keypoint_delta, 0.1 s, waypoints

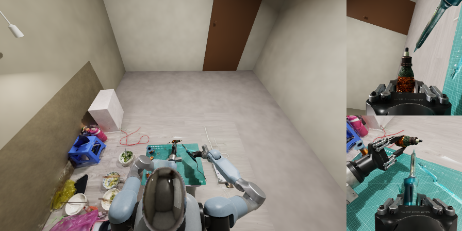R 143 1225 580, -57 73 39, 76 28 58, 29. L -1 1241 726, 13 19 97, 22 95 -22, 37. Camera 1360, -2 75 67, 100 2 0

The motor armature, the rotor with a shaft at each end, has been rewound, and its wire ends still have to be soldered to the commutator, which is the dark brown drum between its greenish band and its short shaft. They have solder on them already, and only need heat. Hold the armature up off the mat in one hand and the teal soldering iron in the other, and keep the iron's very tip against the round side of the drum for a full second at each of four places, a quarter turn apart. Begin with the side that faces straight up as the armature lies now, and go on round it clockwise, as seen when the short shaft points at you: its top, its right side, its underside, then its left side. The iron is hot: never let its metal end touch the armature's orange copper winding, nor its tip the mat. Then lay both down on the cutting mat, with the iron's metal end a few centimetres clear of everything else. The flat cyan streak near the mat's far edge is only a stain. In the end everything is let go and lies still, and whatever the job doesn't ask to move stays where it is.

R494495507522509514477493480 L502496505492461508510530492
